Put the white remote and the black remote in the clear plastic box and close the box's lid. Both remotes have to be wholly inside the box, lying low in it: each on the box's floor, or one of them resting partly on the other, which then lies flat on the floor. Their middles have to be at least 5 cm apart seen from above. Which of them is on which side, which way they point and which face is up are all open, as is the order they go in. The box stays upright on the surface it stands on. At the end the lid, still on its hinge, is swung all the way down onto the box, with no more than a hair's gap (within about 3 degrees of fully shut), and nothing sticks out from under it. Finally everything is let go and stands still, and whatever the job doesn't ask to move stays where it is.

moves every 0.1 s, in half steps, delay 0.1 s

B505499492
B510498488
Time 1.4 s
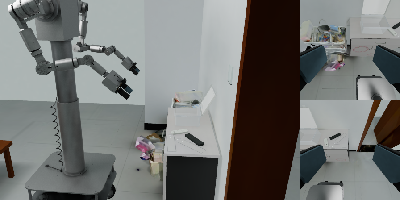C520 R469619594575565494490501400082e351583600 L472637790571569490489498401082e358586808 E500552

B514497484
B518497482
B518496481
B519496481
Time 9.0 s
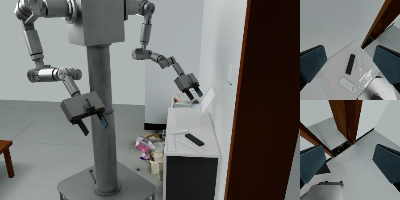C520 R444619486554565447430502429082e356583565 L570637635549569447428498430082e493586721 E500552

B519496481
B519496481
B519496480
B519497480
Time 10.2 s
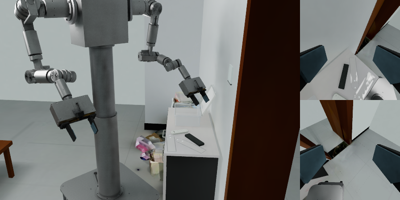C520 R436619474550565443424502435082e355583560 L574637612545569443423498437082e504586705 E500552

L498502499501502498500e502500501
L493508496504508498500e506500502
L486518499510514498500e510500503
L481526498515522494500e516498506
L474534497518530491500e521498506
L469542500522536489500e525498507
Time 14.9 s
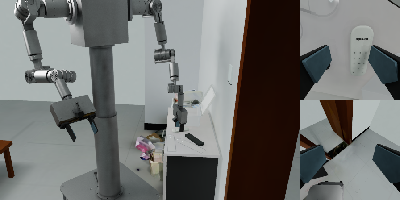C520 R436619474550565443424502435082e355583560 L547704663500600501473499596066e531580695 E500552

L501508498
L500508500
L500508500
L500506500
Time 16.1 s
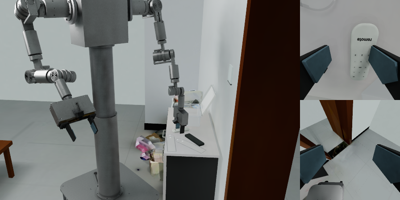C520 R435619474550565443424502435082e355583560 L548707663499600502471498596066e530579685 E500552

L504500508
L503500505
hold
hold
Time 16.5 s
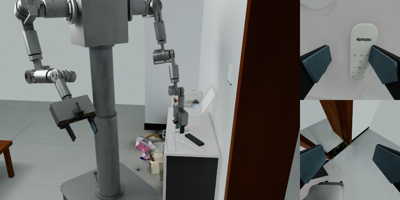C520 R435619474550565443424502435082e355583560 L548707663499600502471498596066e530579686 E500552

hold
L500500500
L500498500
L500496500
hold
L499496502498502499507
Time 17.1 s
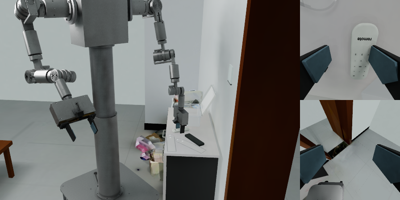C520 R435619474550565443424502435082e355583560 L548707663499600502471498596066e530579688 E500552

L497492503498504499507
L498494509498502499511
L498498506500500500508
L498500506
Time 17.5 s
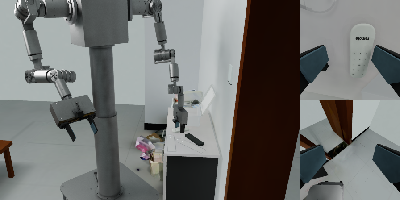C520 R435619474550565443424502435082e355583560 L548706663500600501472499596079e531580693 E500552

L497498503
L497498503
L498498506
L498498506
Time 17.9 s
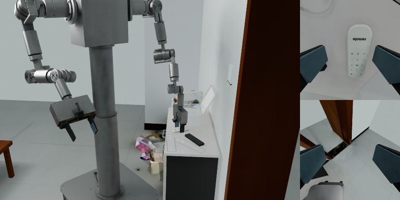C520 R435619474550565443424502435082e355583560 L547706664500600501472499596081e531580694 E500552

L498498506
hold
hold
hold
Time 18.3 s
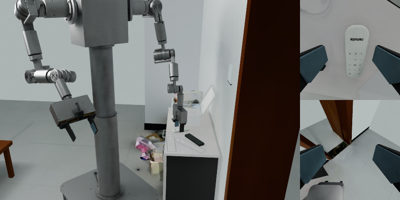C520 R435619474550565443424502435082e355583560 L547705665500600501472499596081e531580696 E500552

hold
hold
L499508502
L499518502
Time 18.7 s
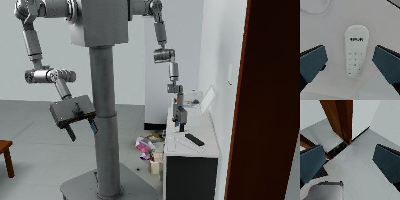C520 R435619474550565443424502435082e355583560 L547706666500600502472498596081e531580695 E500552

L498516499
L500512497
L500510500
L500506497
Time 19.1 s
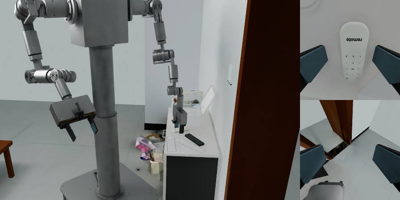C520 R435619474550565443424502435082e355583560 L547709667500600502472498596081e529580689 E500552

L500504497
L500504497
L500502497500502500460
L501500496500502500460
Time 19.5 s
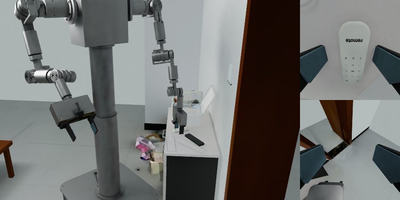C520 R435619474550565443424502435082e355583560 L547710667500600502472498596073e528580684 E500552

L501500498500500500467
L498500499500500500485e501502511
L500500500500500500491e501502511
L502500501500500500492
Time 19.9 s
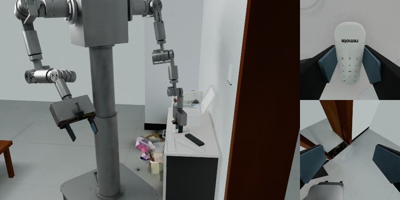C520 R435619474550565443424502435082e355583560 L547710665500600502472499596042e528579683 E500552

L500500500500500500492
L500498500
L498496499
L499494502
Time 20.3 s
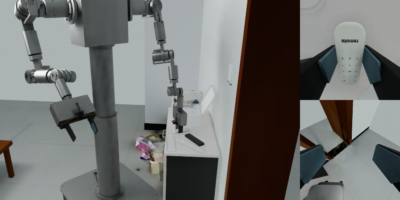C520 R435619474550565443424502435082e355583560 L547709665500600501472499596042e529580685 E500552

L502492501
L502488501
L502484501
L500482503
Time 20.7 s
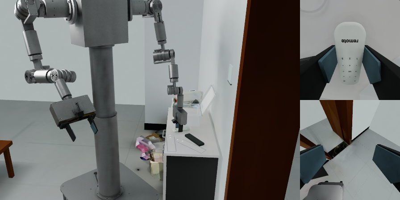C520 R435619474550565443424502435082e355583560 L547707665500600501472499596042e530580692 E500552

L500480503
L502474501
L500470500
L502470501
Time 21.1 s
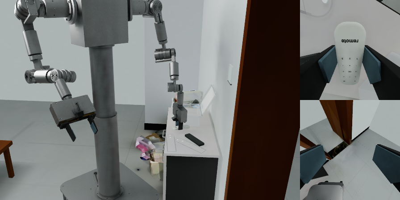C520 R435619474550565443424502435082e355583560 L547703665500600502473498596042e533579700 E500552

L502472501
L502470501
L502470501
L502472501
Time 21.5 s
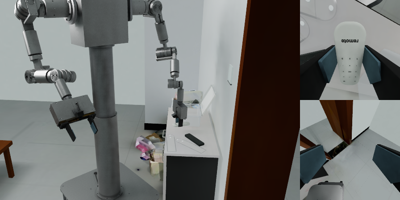C520 R435619474550565443424502435082e355583560 L547697665499600502473498596042e535578706 E500552

L500470500
L502470501
L502470501
L502468501
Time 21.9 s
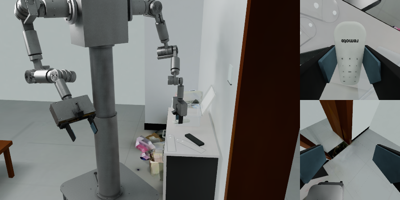C520 R435619474550565443424502435082e355583560 L546691665499600502473498596042e537576711 E500552

L502468501
L502470501e501494524
L501470498e501494521
L500482500
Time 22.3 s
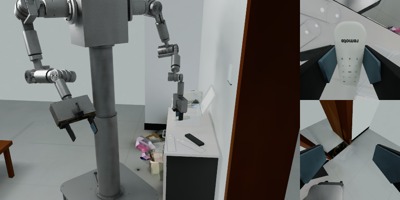C520 R435619474550565443424502435082e355583560 L546685665499600502473498596042e539575715 E500552

L502494501
hold
L503496500
L501496498
hold
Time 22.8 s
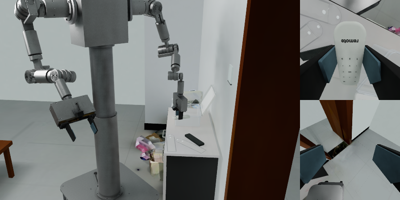C520 R435619474550565443424502435082e355583560 L546684665499600502473498596042e539574716 E500552

hold
hold
hold
hold
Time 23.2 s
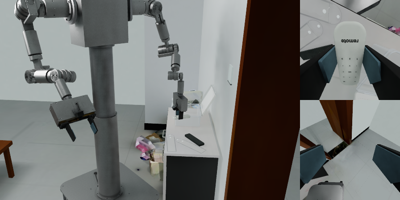C520 R435619474550565443424502435082e355583560 L547684665500600502473498596042e539574716 E500552

L503500503e499500504
L509500508499498502490e495502509
L517500517499494502490e489502514
L527502527499490502490e484504520
L532502539499490502490e477504525
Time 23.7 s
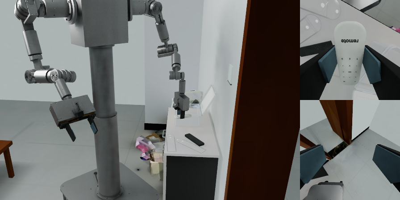C520 R435619474550565443424502435082e355583560 L550683668499600501470499595041e537574718 E500552

L536500550500488500490e472506528
L536500563502484501490e468506530
L536500576500484503490e465504533
L534500587499484502490e461502535
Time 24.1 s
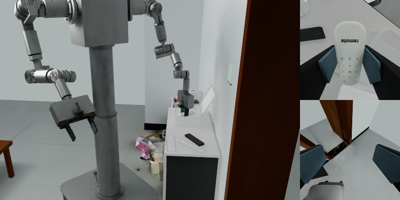C520 R435619474550565443424502435082e355583560 L558683679498600500461499592041e531575724 E500552

L531498598500482500490e458500536
L525496606500482500490e457500534
L518494608500484500490e458498533
L512492608501484498490e460496530
